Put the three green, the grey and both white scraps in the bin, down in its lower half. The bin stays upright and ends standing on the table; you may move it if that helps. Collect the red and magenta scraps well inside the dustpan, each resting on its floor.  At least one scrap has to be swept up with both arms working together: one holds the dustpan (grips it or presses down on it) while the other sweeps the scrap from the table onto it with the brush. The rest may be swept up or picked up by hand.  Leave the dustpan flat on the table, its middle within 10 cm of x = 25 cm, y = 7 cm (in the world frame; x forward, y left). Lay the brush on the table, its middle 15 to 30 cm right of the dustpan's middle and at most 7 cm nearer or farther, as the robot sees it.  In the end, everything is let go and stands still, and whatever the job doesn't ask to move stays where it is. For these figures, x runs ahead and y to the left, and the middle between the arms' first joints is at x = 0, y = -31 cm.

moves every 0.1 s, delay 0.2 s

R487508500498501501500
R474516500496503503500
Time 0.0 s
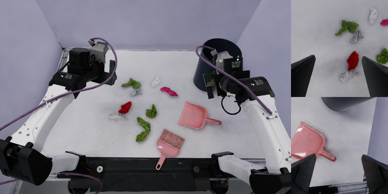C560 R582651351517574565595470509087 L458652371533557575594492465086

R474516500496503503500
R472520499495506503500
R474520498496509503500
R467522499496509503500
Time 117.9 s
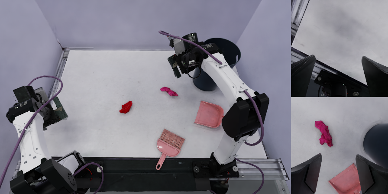C560 R544668385481585550585489551065 L399680324478591536585500553086

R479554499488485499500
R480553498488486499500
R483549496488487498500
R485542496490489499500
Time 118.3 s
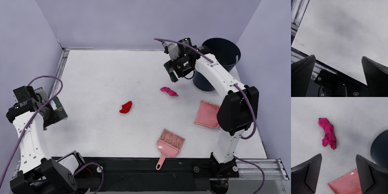C560 R541678385478589540580493559065 L399680324478591536585500553086

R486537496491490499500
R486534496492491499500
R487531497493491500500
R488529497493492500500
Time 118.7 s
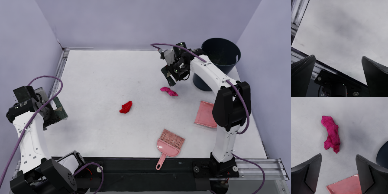C560 R539685385477591534577496564065 L399680324478591536585500553086

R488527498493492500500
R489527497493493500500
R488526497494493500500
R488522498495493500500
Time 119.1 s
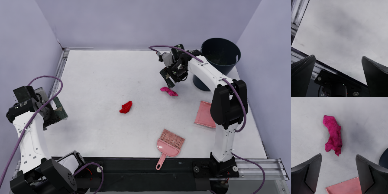C560 R538689384477593530575497566065 L399680324478591536585500553086

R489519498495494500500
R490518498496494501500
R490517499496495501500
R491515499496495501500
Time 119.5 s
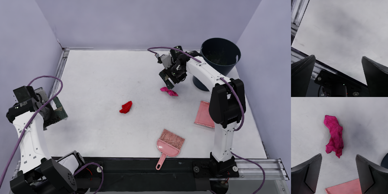C560 R538691384477593528574498568065 L399680324478591536585500553086

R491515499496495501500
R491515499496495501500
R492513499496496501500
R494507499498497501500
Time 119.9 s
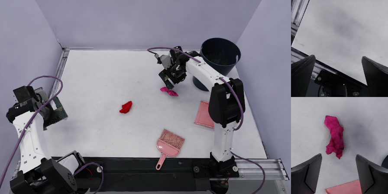C560 R537693384476593526572499569065 L399680324478591536585500553086

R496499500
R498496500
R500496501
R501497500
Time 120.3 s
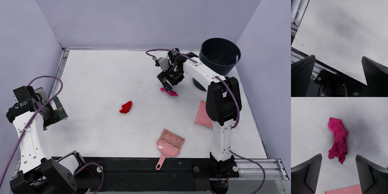C560 R535696384475594524570501571065 L399680324478591536585500553086

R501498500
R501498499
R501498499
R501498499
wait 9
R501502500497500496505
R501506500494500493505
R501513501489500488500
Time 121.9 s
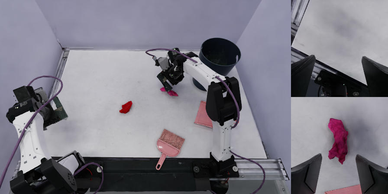C560 R535695384475594523570501571066 L399680324478591536585500553086

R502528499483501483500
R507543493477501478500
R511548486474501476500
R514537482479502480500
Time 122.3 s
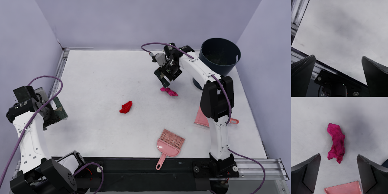C560 R532695388482597518569499572069 L399680324478591536585500553086

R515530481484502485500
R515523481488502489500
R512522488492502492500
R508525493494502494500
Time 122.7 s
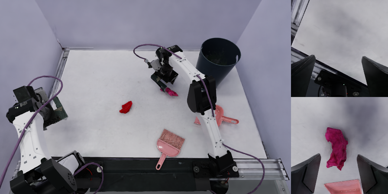C560 R533702386495600504569501572069 L399680324478591536585500553086

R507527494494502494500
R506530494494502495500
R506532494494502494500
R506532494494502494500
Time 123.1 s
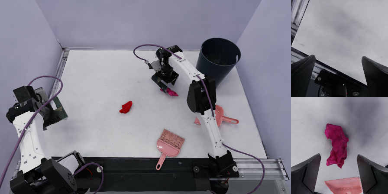C560 R534703386496600503569500572069 L399680324478591536585500553086

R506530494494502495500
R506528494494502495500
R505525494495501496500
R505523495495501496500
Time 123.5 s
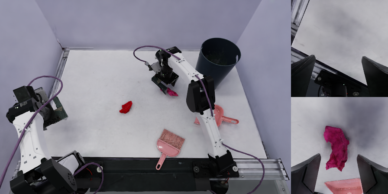C560 R534706385497600502569501572069 L399680324478591536585500553086

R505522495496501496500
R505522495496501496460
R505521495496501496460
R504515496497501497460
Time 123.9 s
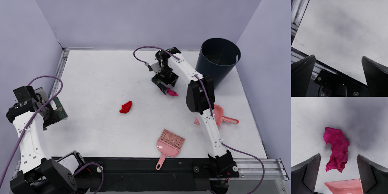C560 R535708385498600500570501572058 L399680324478591536585500553086

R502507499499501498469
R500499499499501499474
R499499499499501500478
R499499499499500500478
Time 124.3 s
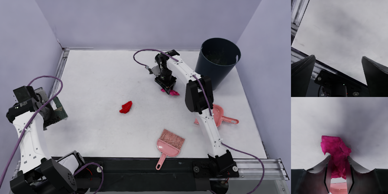C560 R536711384501600498570500571023 L399680324478591536585500553086

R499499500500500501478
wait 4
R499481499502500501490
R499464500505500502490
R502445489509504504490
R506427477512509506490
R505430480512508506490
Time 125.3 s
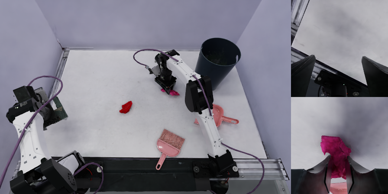C560 R536710384502600498571500571023 L399680324478591536585500553086

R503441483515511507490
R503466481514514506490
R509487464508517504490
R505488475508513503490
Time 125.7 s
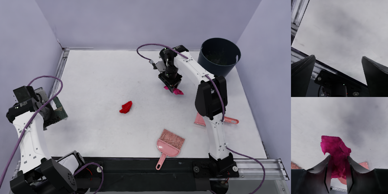C560 R539694374498600506577498563023 L399680324478591536585500553086

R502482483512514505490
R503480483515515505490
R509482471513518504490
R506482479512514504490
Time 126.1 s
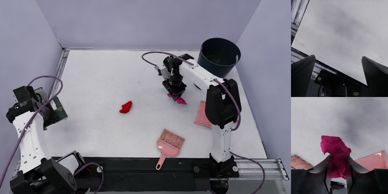C560 R542695362499600506585498553023 L399680324478591536585500553086

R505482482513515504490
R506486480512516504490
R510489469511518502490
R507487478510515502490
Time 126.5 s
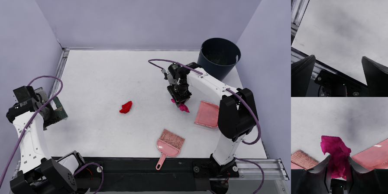C560 R546693351499599511592497540023 L399680324478591536585500553086

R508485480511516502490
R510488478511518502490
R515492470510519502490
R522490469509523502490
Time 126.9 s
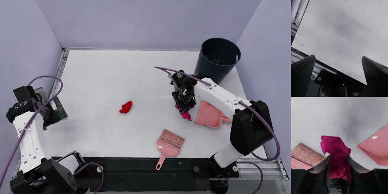C560 R549692341500599516596495526023 L399680324478591536585500553086

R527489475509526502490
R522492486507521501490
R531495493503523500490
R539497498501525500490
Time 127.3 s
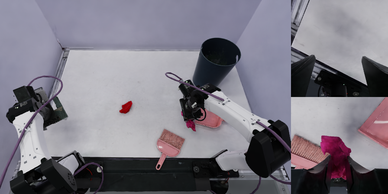C560 R555690330502598522600497507023 L399680324478591536585500553086

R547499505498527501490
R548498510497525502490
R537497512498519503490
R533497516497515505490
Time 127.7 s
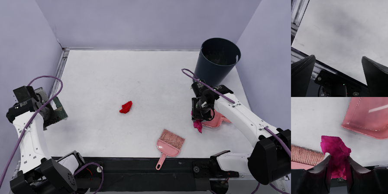C560 R567690332507598519598497480023 L399680324478591536585500553086

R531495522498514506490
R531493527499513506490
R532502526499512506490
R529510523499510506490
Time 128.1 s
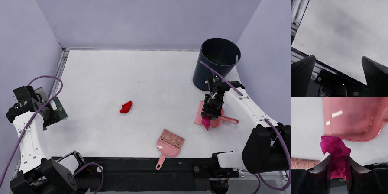C560 R579692337506599512591499460023 L399680324478591536585500553086

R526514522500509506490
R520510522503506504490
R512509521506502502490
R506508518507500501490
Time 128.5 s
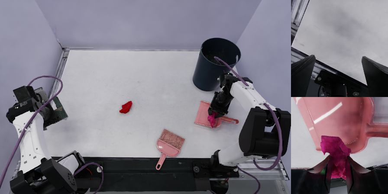C560 R587698339503600503585499447023 L399680324478591536585500553086

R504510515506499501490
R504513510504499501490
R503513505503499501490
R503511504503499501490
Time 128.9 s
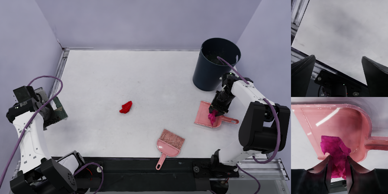C560 R588701343502600507584502447023 L399680324478591536585500553086

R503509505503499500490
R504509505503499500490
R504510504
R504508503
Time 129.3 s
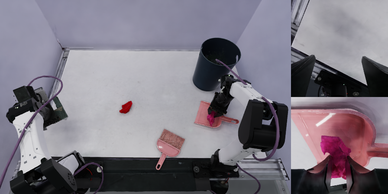C560 R588705343502600507584502447023 L399680324478591536585500553086

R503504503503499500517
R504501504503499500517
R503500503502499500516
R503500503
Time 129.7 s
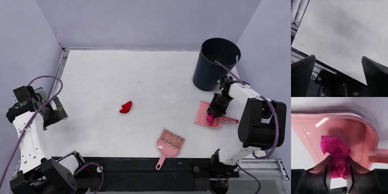C560 R588707343502600507584502447037 L399680324478591536585500553086

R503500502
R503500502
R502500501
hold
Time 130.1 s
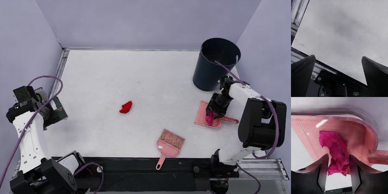C560 R589707344502600509585503447038 L399680324478591536585500553086

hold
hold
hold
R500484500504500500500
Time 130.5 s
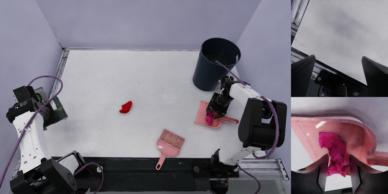C560 R589707344502600509585503447038 L399680324478591536585500553086

R500469501507500500500
R500467501507500499500
R503459499510494498500
R506456499511487497500
R510462498510481497500 L513500499499503495461
R512469499510476497500 L526499499497505490461
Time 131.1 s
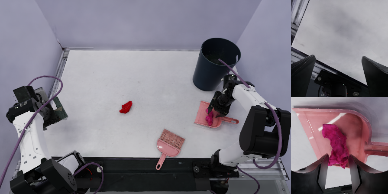C560 R589699343502599517587506451038 L399680324478591536585500553086

R511480499507475497500 L541498498495507485473
R510487498506475497500 L551497498494508482500
R507490498505478498500 L547495498495506482500
R506490498506479498511 L548495494495506483500
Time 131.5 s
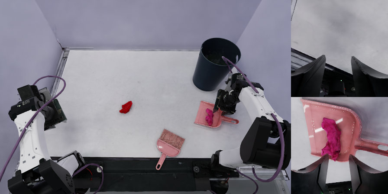C560 R593693343500597524595507470038 L407680324488593534588494547047

R505492498505480498511 L549496492495506484500
R505494497505479499508 L554496491495507484500
R503495498504484499500 L540496493496504488500
R503495498505485500500 L539496490497504490500
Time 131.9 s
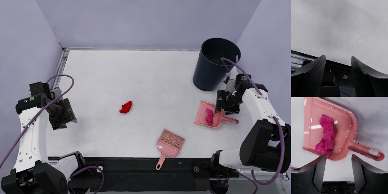C560 R596692342497596528599506489049 L421680323503596529591485540047

R503494498505484500500 L540497487499505492500
R505494498506482500500 L548498485499508492500
R503494499505486500500 L538500485498505493500
R502495499505485500500 L535505481498504495500
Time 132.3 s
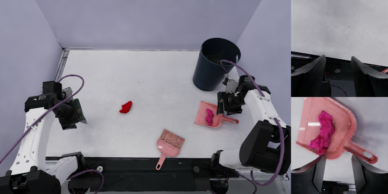C560 R598692341493595529600506502049 L433679321512595529593479531047

R502494499506484500500 L536508479498504497500
R503494497506482501500 L542509476500507499500
R501494498505485501500 L530506484501504500500
R500494498505484501500 L526507487504501502500
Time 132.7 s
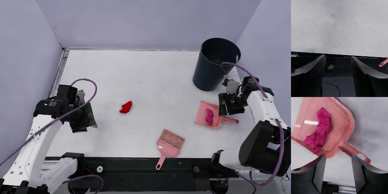C560 R600692341490594531599505516049 L445680315519594527595475520047

R500495497505483501500 L526509488507501504500
R502495495505481502500 L533510483509505506500
R500495496504486502500 L524507489507502504500
R498495496504484502500 L521507494509498504500
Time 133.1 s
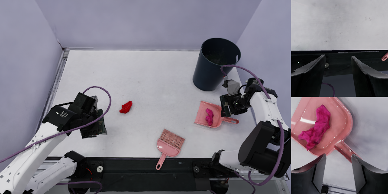C560 R602692340486593534595504530049 L456681308520594529597477506047

R498495497504483503500 L523509494510497504500
R500495496504481503500 L531511487512502506500
R501495496504480504500 L536511485513504505500
R501495497504479504500 L535512490515502505500
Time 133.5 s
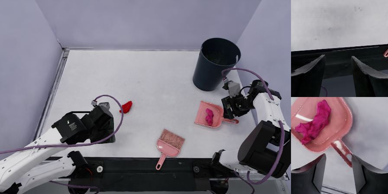C560 R604692339481592534590503543049 L465683302521592535598480495047

R501494499505479504500 L535510492516501503500
R502491501506479504500 L536508493517502502500
R502490502506478504500 L539504493517503499500
R501490501506478505500 L541501493518504498500
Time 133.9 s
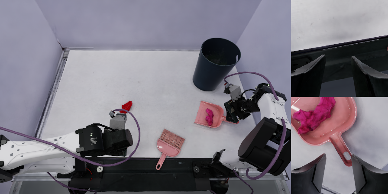C560 R606693337474591532582503558049 L476688295517589541598489482047

R501491500505478505500 L545498491518505496500
R500491499505479506500 L547497490518506495500
R500491499505479506500 L547497490517506496500
R499491498505479507500 L546498490517507495500
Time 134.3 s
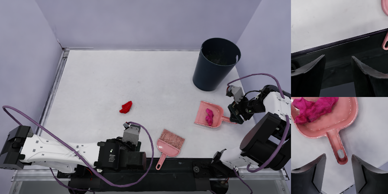C560 R609692337467589530569502572049 L488692289520584551595495470047

R498491498505480507500 L545497490517507495500
R497491498504481507500 L540497491516507495500
R496491498503485506500 L534495494514506495500
R495491499503487506500 L529494497512505495500
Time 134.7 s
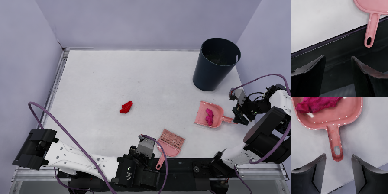C560 R612692336459588526555501583049 L500694283527577558592498460047

R494491498502490506500 L524493499511504496500
R494491499502492506500 L521493499510504497500
R494491499501493506500 L518494499510504497500
R493491499501495506500 L515494500509504498500
